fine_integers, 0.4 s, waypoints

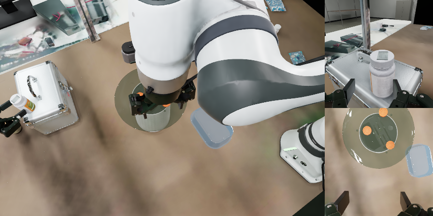R 291 -23 393, 0 -1 -100, -24 -97 1, 88. L 631 380 197, 49 -80 -35, -85 -52 -1, 67. Camera 115 84 880, 34 -21 -92, -50 -86 1
29092,-2252,39320,31110,-3765,89,8785,63124,38003,19671,19265,-10867,13425,6695

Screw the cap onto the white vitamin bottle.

29091,-2251,39319,31103,-3767,93,8808,59738,40064,23506,19189,-11017,13140,8820
